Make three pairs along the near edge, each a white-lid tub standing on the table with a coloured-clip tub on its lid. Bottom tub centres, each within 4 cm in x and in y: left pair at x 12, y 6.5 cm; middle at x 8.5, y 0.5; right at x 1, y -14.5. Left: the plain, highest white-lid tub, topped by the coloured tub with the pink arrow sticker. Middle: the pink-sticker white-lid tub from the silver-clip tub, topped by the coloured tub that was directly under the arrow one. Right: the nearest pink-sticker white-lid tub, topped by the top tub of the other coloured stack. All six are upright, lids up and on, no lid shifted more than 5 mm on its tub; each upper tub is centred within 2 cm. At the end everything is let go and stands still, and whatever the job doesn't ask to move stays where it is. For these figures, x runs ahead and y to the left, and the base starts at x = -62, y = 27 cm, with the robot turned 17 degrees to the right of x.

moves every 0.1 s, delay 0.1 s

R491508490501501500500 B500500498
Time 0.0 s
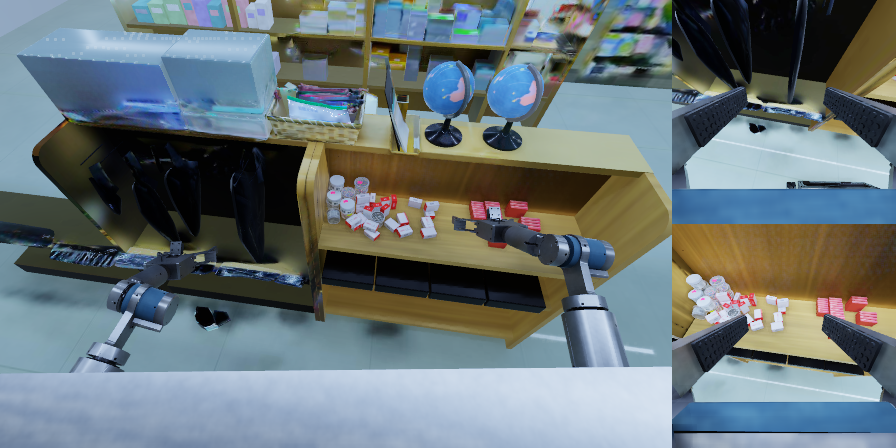C553 R596689396499567574600502500093e601642251 L398703380499568574600499503092e396644237 E500552

R483518479501503500500 L504497502
R475527470501505499500 L504497502
R470531465503507498500 L502498501
R465534461503508498484
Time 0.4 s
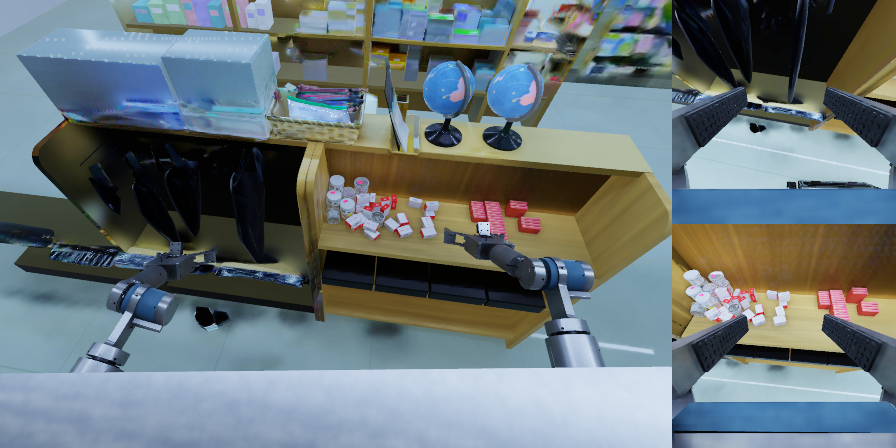C553 R588697386506563577600501492093e591643240 L398703380499568574600499503092e396644237 E500552

R465535459503508498484
R466534460503507499489
R466533461503507499500
R472528468502505499500
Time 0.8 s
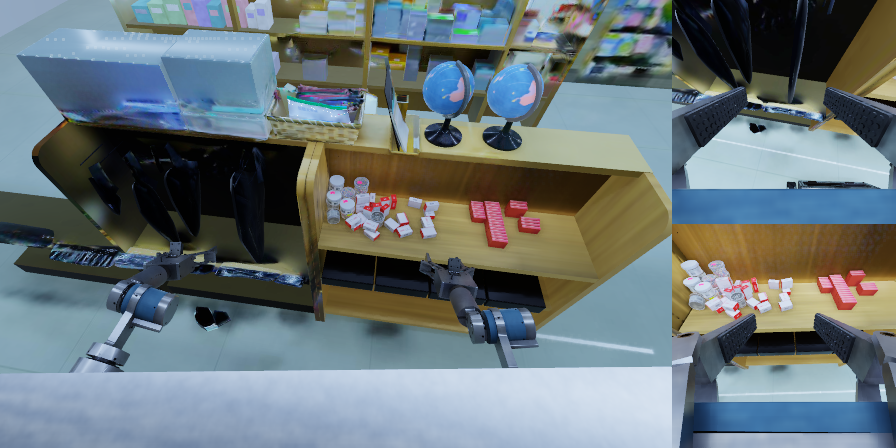C553 R573709371517558580598500479076e570640224 L399703380499568574600499503092e396644237 E500552

R476523473501503499500e465484487
R488514484e485492494
R496505494
R499503498
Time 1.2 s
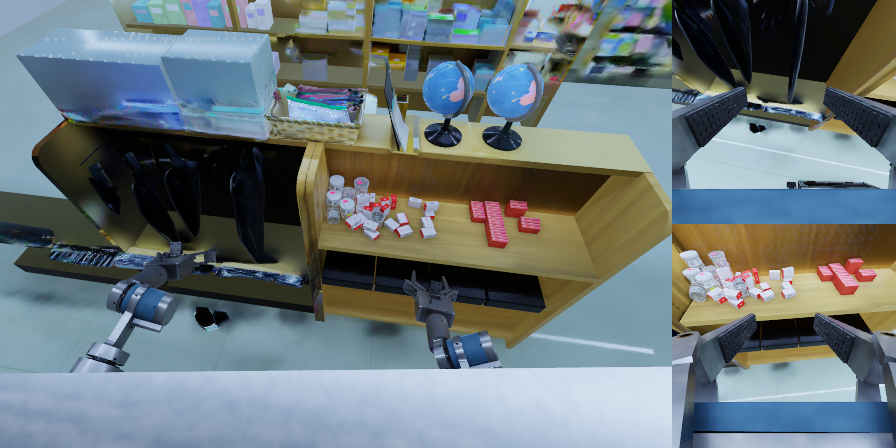C553 R566715364519557580597501477076e558634220 L399703380499568574600499503092e396644237 E500552

R499504498
R500503498
R500502498
R500502498
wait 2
B504498505
B509496511
B513494515
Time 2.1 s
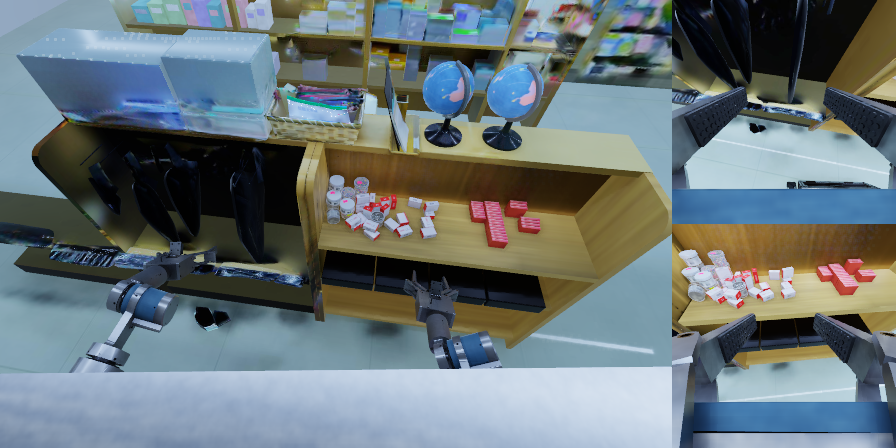C553 R567715364519557580597500477076e558634221 L399703380499568574600499503092e396644237 E500552

B516492517
B517492519
B518492519
B518492519
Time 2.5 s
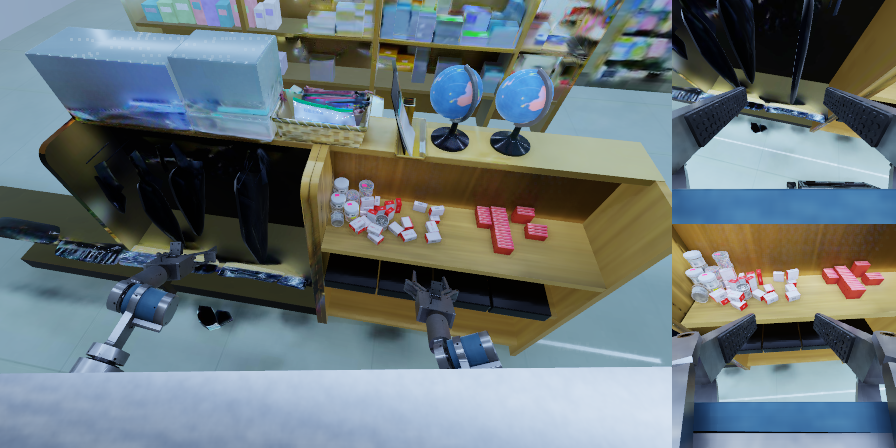C552 R567711367518557580597500477076e559630222 L399698382498568574600499504092e397639238 E500552

B518491519
B517491519
B517491520
B517492520
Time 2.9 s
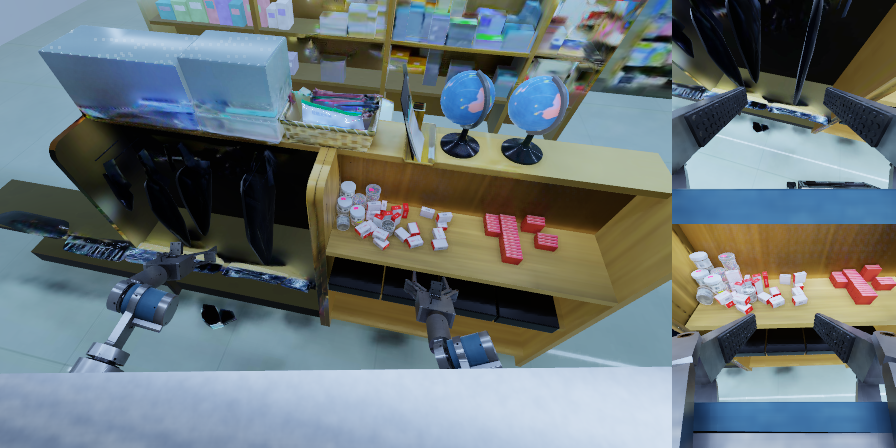C553 R566714364518557580598500478076e559633220 L398702378498568574600499504092e397643235 E500552

B517492520
B517492520
B517491519
B517491519
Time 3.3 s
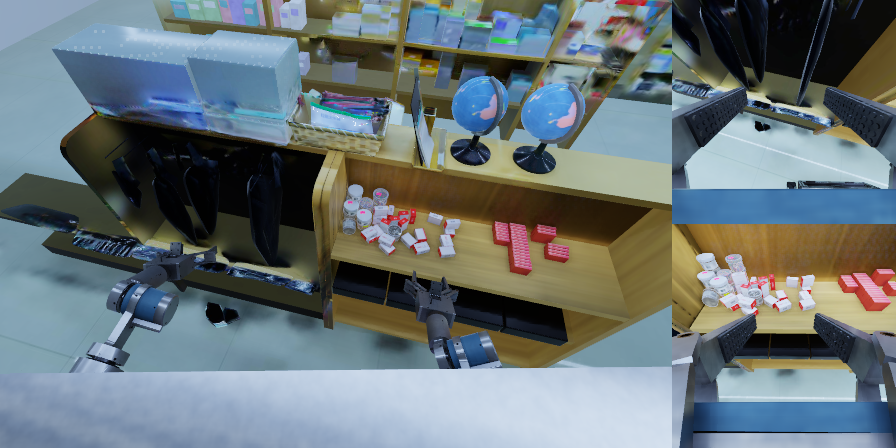C552 R567712367519557580597500477076e558631223 L399700384499568574600499503092e396641240 E500552

B517491519
B518491520
B518492520
B518492520
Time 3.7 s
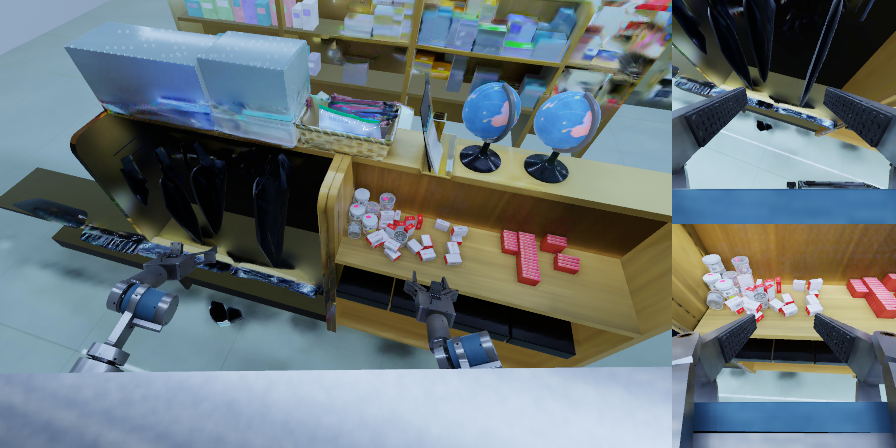C552 R565710367518557580597500477076e557630223 L397698382498568574600499504092e395639238 E500552

B517492519
B517491520
B517491519
B517491520
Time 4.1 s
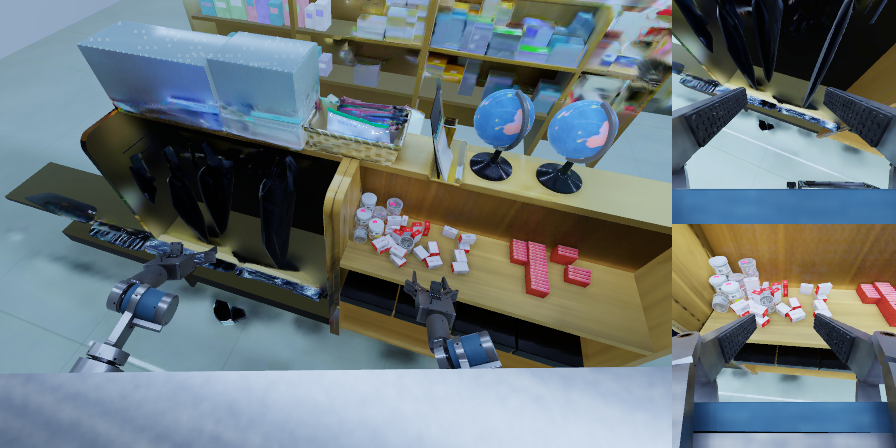C553 R564714368517557580598500479076e558633224 L396701381497568574600499505092e396642237 E500552

B517491520
B517492519
B517492520
B517492519
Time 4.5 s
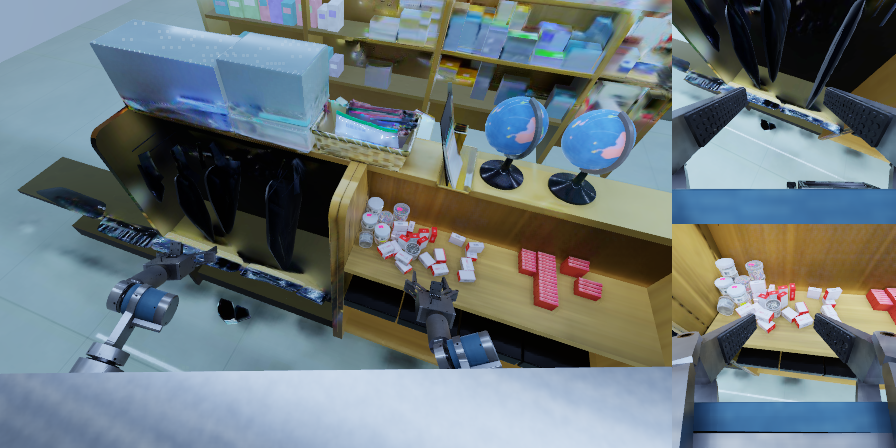C552 R566708373518557580598500478076e559627229 L397695387498568574600499504092e397636243 E500552

B517491520
B517491520
B517491520
B517491520
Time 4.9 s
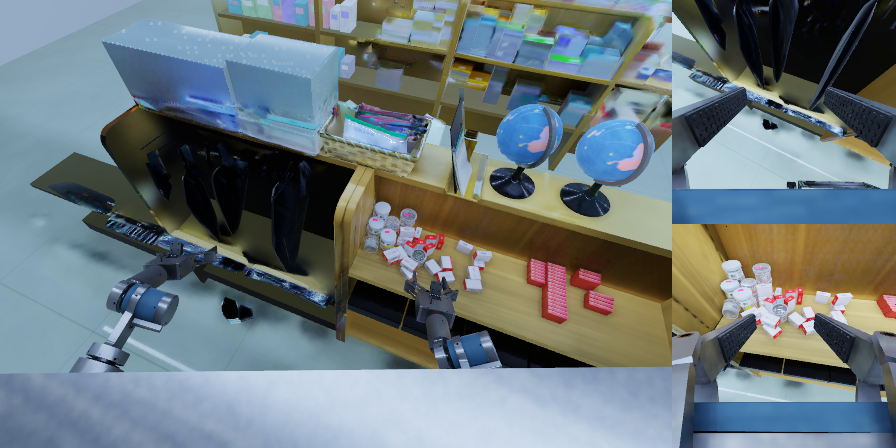C552 R569716370517557580598500478076e563635225 L401703383497568574600499505092e401644239 E500552

B517492519
B517492519
B517492519
B517491520
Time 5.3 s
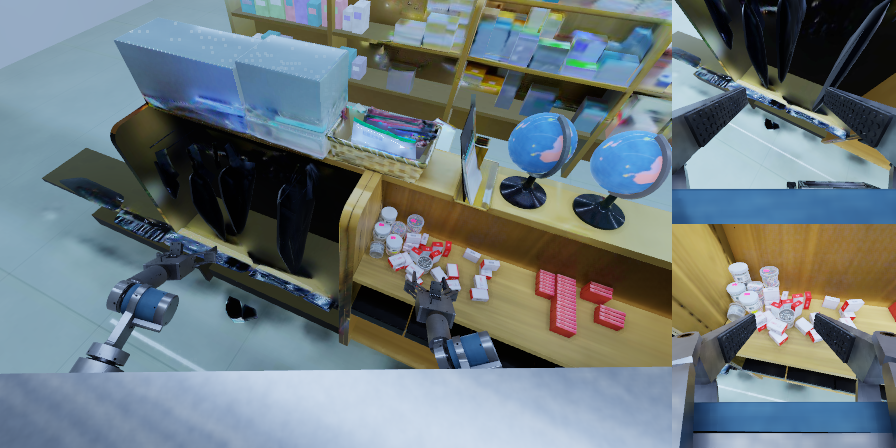C552 R561711370518557580598500478076e554630226 L392699383497568574600499505092e392640240 E500552

B517491520
B517491520
B517491519
B517491519
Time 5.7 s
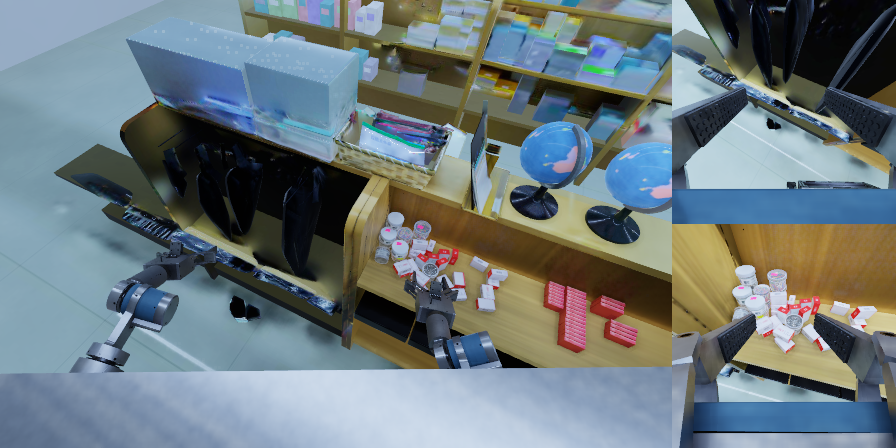C552 R567711367517557580598500479076e561631223 L399699380497568574600499505092e399640236 E500552

B517492519
B517492520
B517492520
B517491520
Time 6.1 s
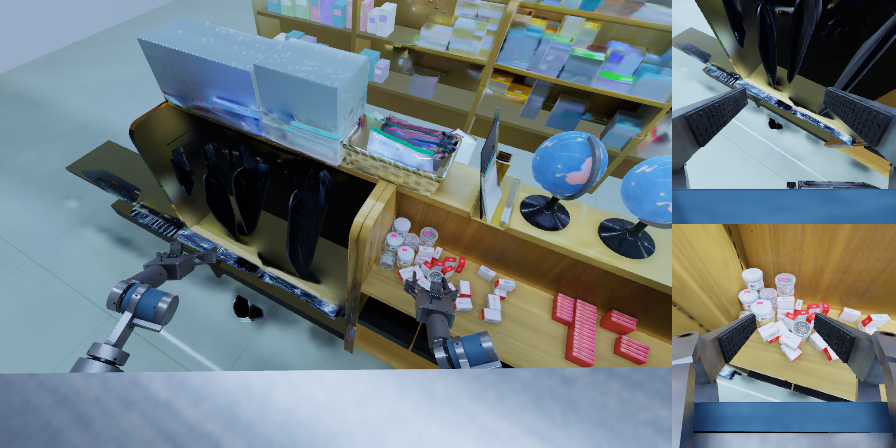C552 R565713366519557580597500477076e556632222 L397700382499568574600499503092e394641238 E500552

B517491520
B517491519
B517491519
B517492519
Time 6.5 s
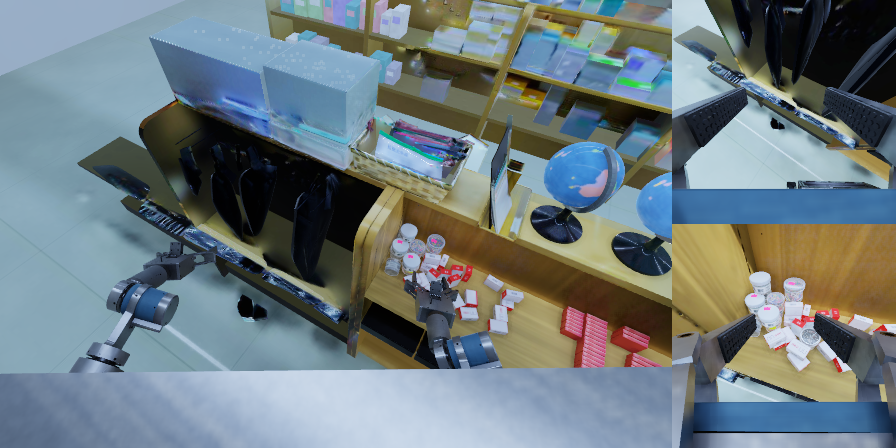C552 R563713369519557580597500477076e555632224 L395700384498568574600499503092e393641240 E500552

B517492520
B517492520
B517492520
B517492520
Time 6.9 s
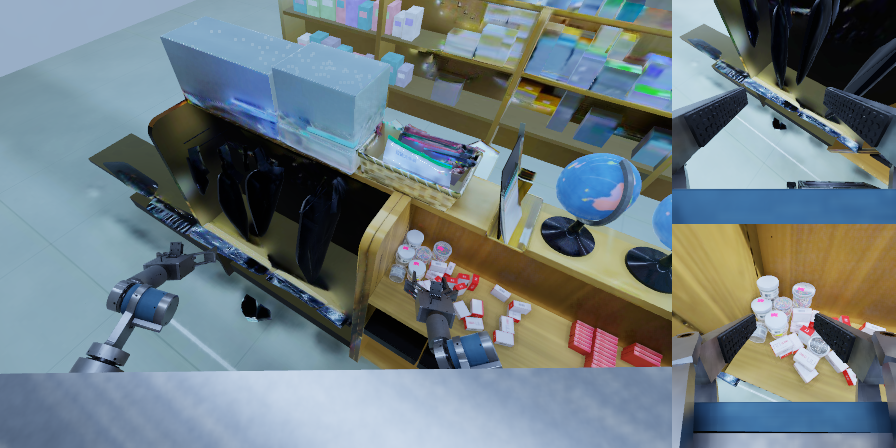C552 R568713367518557580598500478076e561632223 L400701381498568574600499504092e399642237 E500552

B517492519
B517492519
B517492519
B512494514
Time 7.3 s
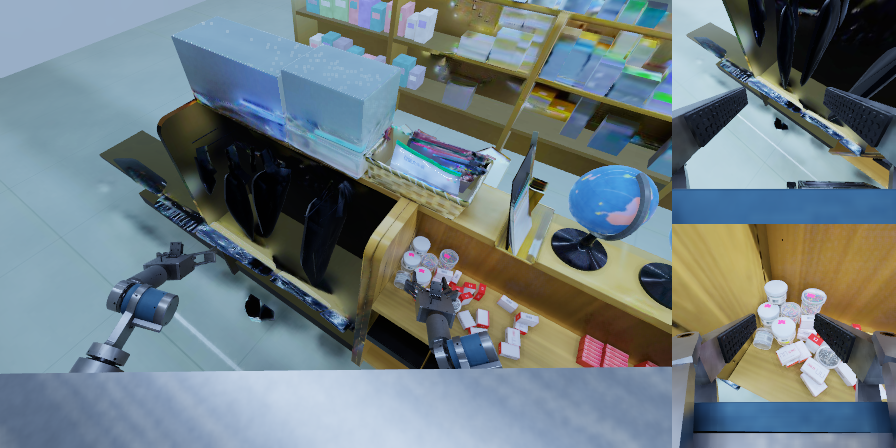C552 R566712367518557580598500478076e559631222 L397700380497568574600499505092e397641236 E500552

B508496509
B504498505
hold
hold
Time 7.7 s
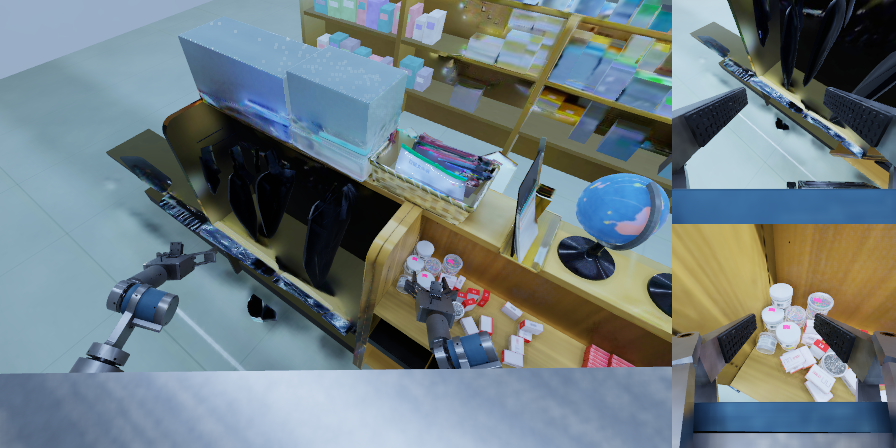C553 R566712365519557580597500477076e557631221 L398700381499568574600499503092e395641238 E500552

hold
hold
R503510503
R507519506
R508523509
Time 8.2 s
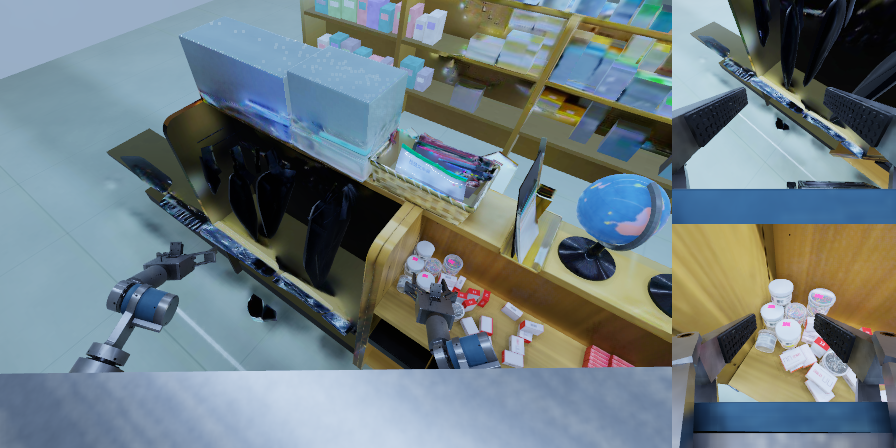C553 R567717365519557580597500477076e558632224 L398700381499568574600499503092e395641238 E500552

R508526512500501500500e510507522
R505523512e512508522
R504519512
R502510507
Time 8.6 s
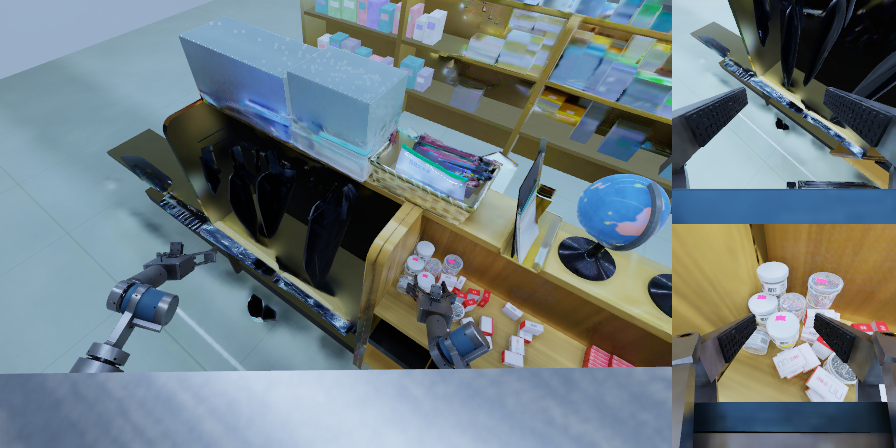C553 R570726369520557579597501475076e560634230 L398700381499568574600499503092e395641238 E500552

R500501503
hold
hold
R501504502
R502508505
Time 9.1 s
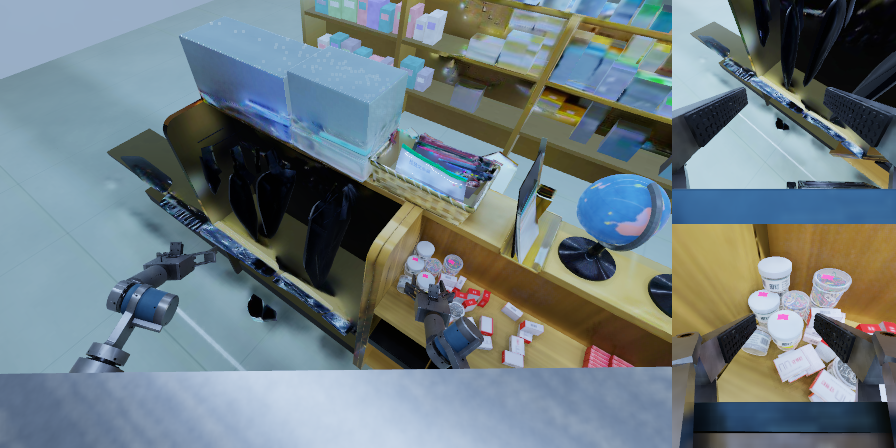C553 R570729371520557579597501475076e561635234 L398700381499568574600499503092e395641238 E500552

R503509506
R502508507e517507510
R502507506e517507509
R503505505
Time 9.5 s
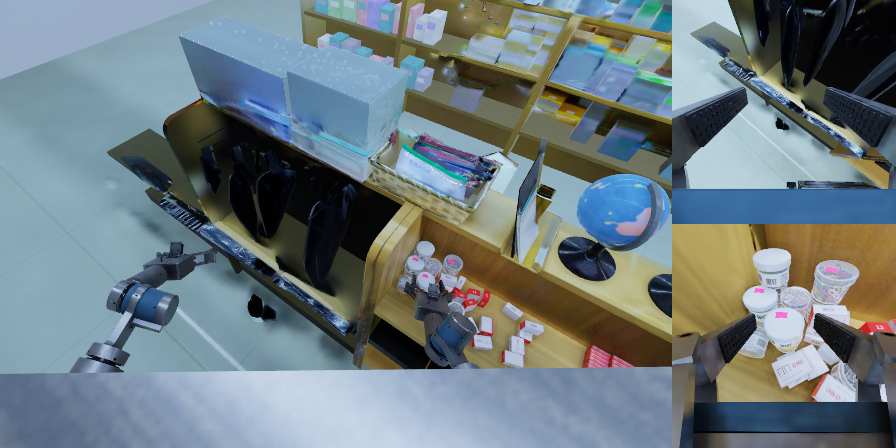C553 R571732373520557579597501475076e565636238 L398700381499568574600499503092e395641238 E500552

R501503502500500499492
R500501501500500499492
R500500500500500500485
R500500500500500500485
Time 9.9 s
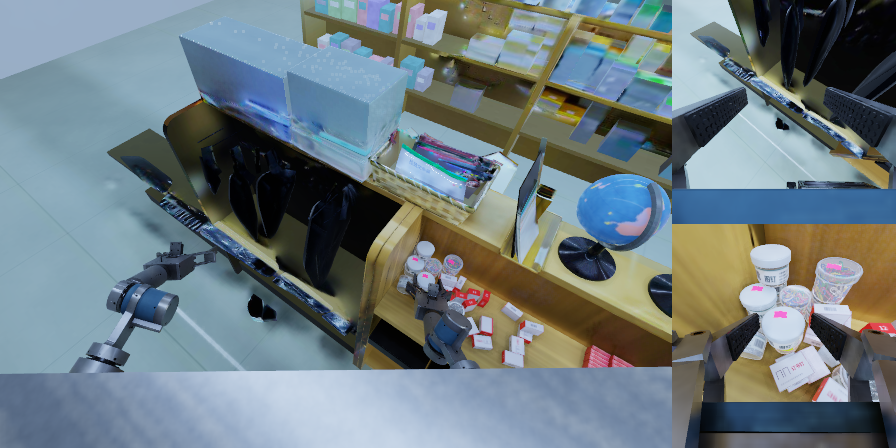C553 R571733374520557579597500475065e567637239 L398700381499568574600499503092e395641238 E500552

R500500500500500500485e505502500
R500500500500500500485e505502499
R501500500500500500492
R500500500500500500492
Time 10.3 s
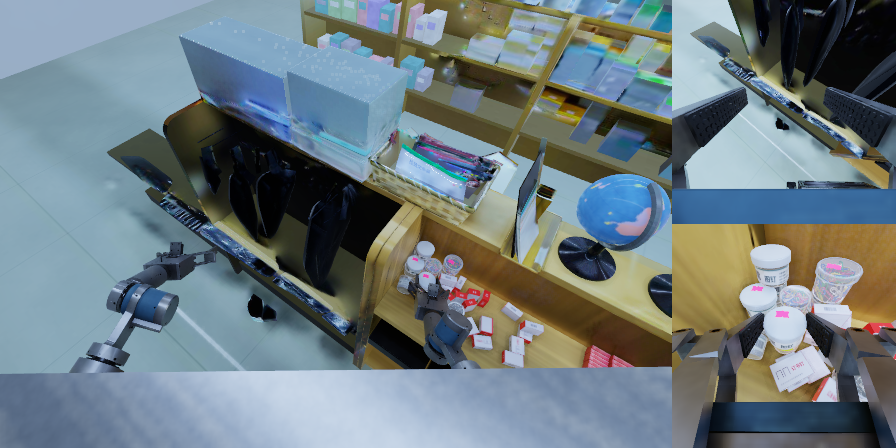C553 R571733374520557580597500475056e568637239 L398700381499568574600499503092e395641238 E500552

R500500500500500500492
hold
R500490496
R500480492
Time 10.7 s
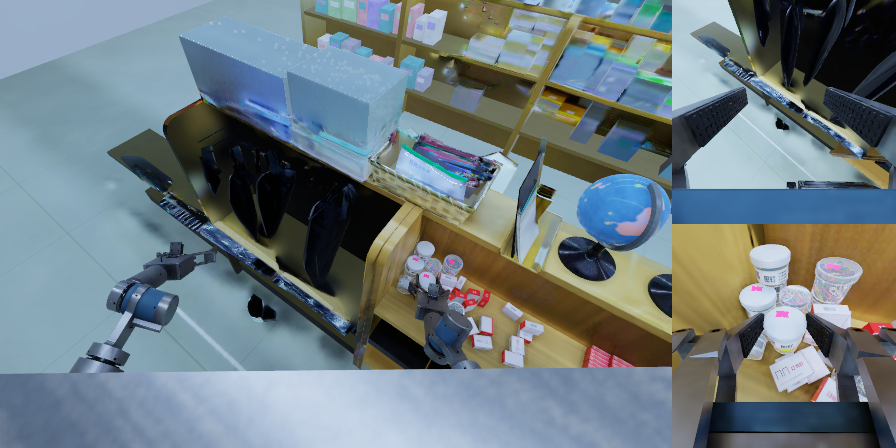C553 R572731374520557580597498476056e568637236 L398700381499568574600499503092e395641238 E500552

R504484475
R509488461e514501453
R514495450500499501490e524500447
R517501442
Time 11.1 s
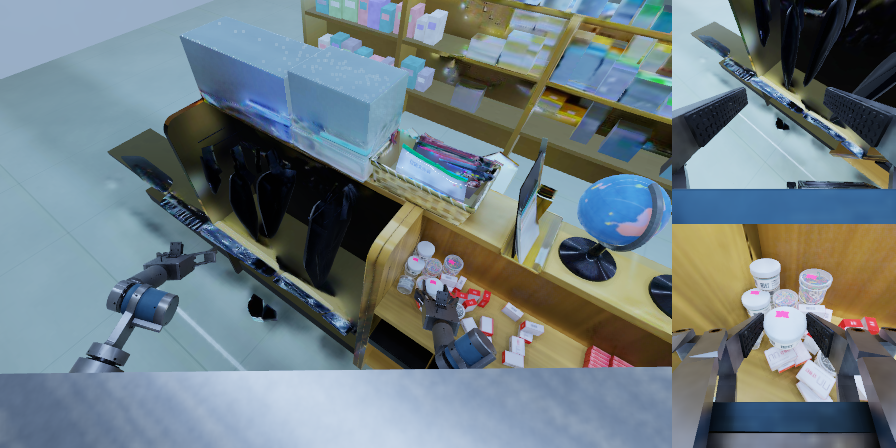C553 R575725359519557580597500476056e569635220 L398700381499568574600499503092e395641238 E500552

R519505440
R520509440499499500490
R520514446e502484463
R520517451500498499490
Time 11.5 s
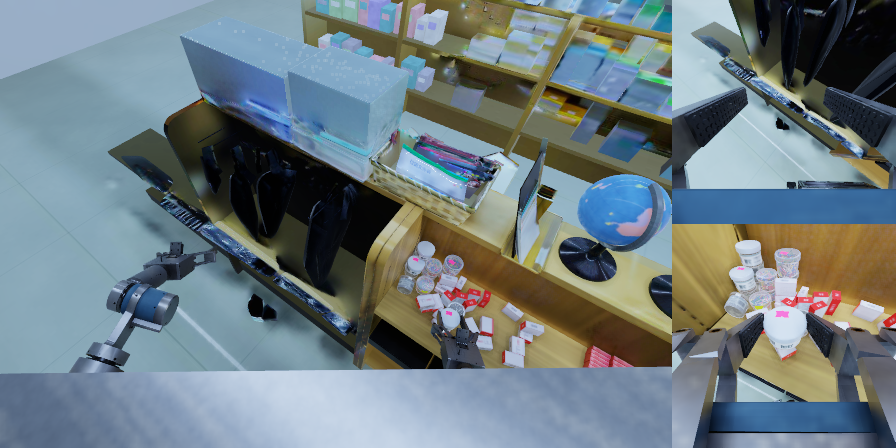C553 R584729334519558580597501477056e576632201 L398700381499568574600499503092e395641238 E500552

R515519465
R511521478
R507519491500497497490
R503518499
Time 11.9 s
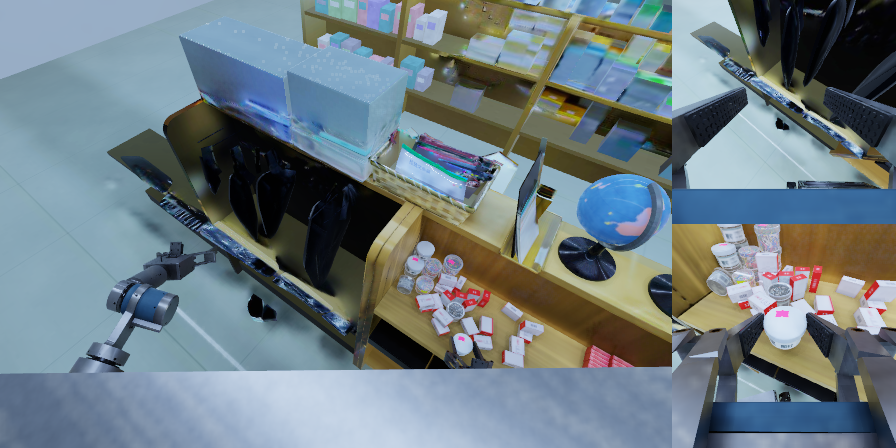C553 R590738323518557580598500478056e583631196 L398700381499568574600499503092e395641238 E500552

R501509501
hold
hold
hold
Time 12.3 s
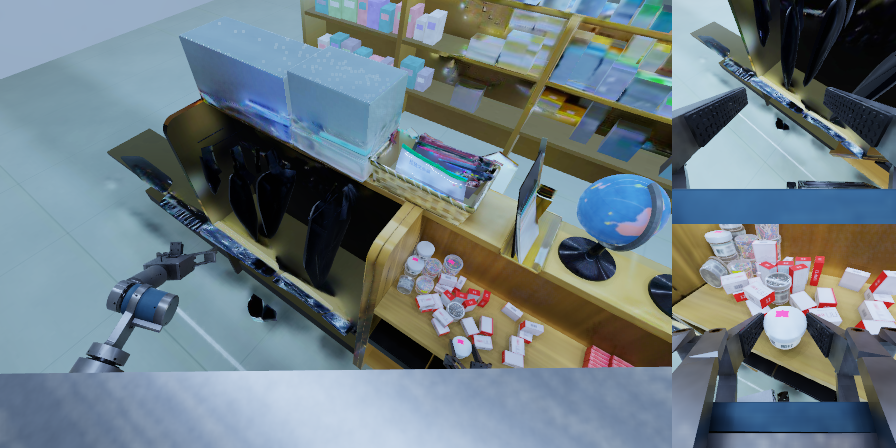C553 R589740324517557580598500479056e588633199 L398700381499568574600499503092e395641238 E500552

R499505501
R500510501
R500509502
R500507502
R500504501500500500521
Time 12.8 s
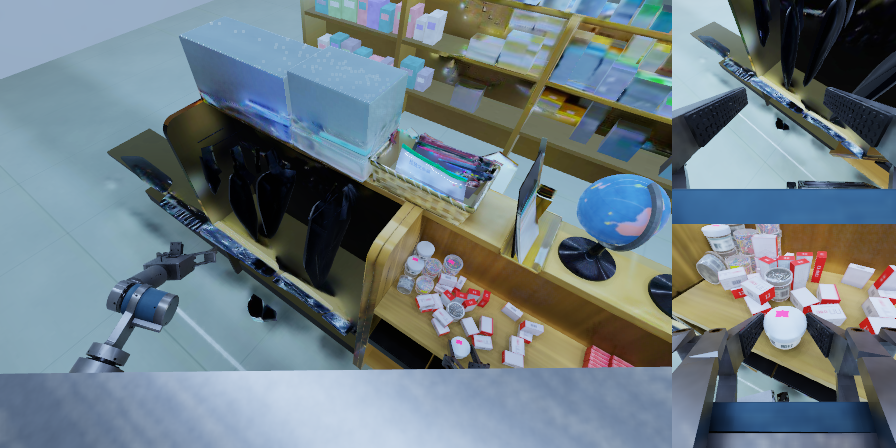C553 R589743324517557580598500479056e589634201 L398700381499568574600499503092e395641238 E500552

R500501500500500500521
R500501500500500500516
hold
hold
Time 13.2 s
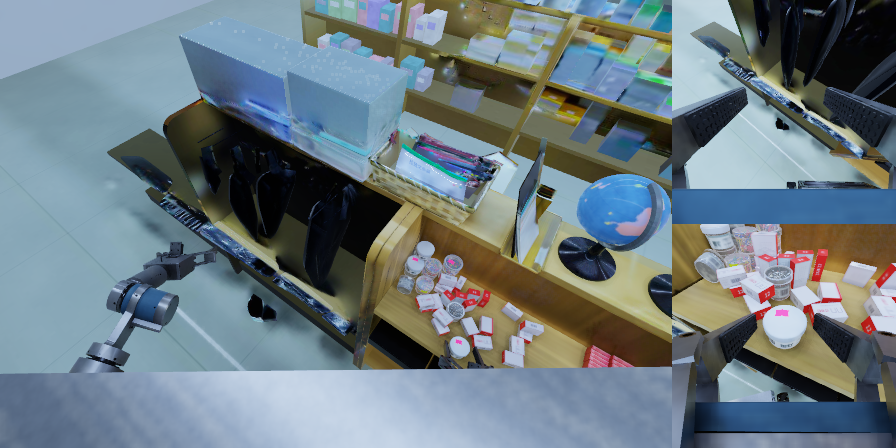C553 R589744325517557580598500479075e589634201 L398700381499568574600499503092e395641238 E500552

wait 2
R500488500
R500476501
R498472517501496501500
R496470533501492500500
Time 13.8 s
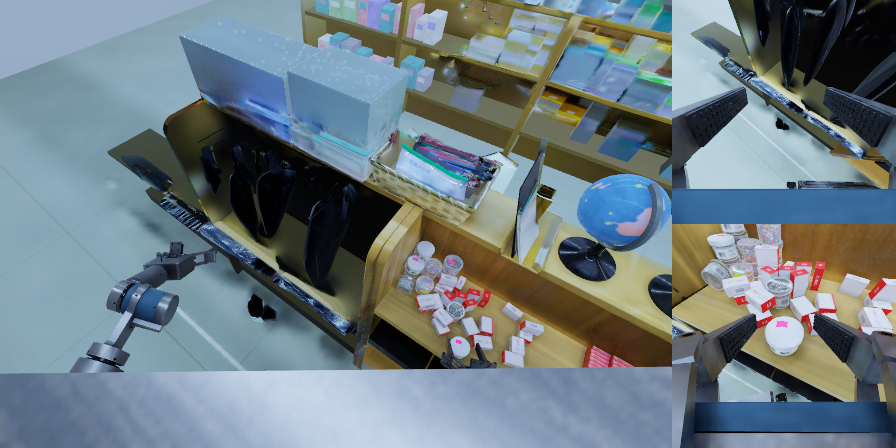C553 R589736327515557581599498483075e583632200 L398700381499568574600499503092e395640238 E500552

R493471547505490499500
R493485529501495503500e524493520
R493484533499492500500e564491526 Le505470500
R489473553503487496500e613499538 L500498500e504475500
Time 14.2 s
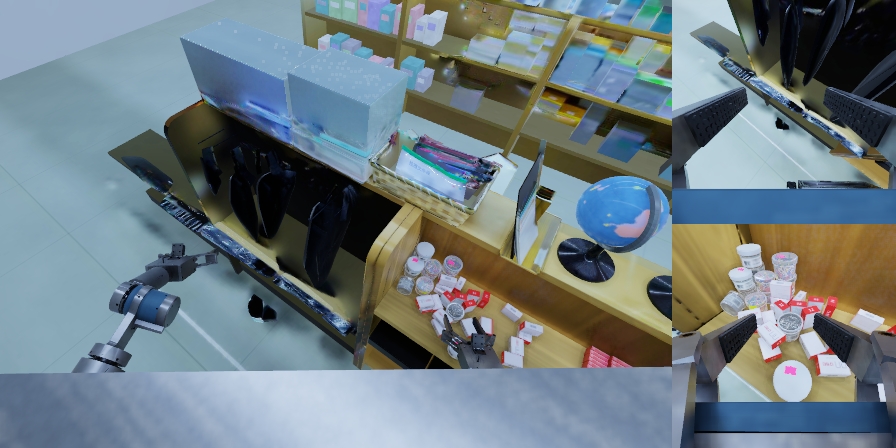C552 R586730340507554584600501491075e574633206 L398702382499568574600499502092e395641238 E500552

R490482551502486496500e636505543 Le502485500
R491483556503484495500e648506557 L500503499
R483482568503480494500e657503577 L500508499
R487475570504482495500e648494587 L500505499e500505500
